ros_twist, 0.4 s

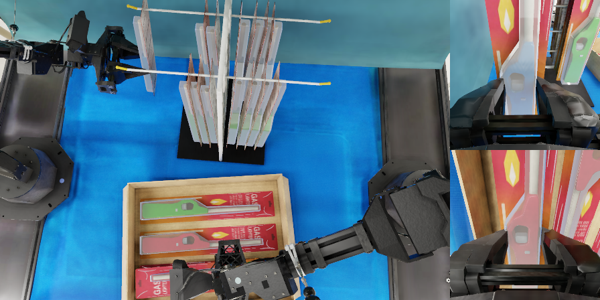R -195 -41 58, 0 -2 -100, 99 14 0, 36. L 266 189 156, 0 -99 -12, -100 0 1, 36. Camera -141 -16 916, 27 1 -96, 6 -100 1

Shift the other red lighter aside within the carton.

right_twist: {linear: {x: -0.001, y: 0.001, z: 0.000}, angular: {x: 0.00, y: 0.00, z: 0.00}}
right_gripper: {position: 0.000}
left_twist: {linear: {x: -0.001, y: -0.119, z: -0.002}, angular: {x: -0.10, y: -0.01, z: -0.02}}
left_gripper: {position: 0.000}
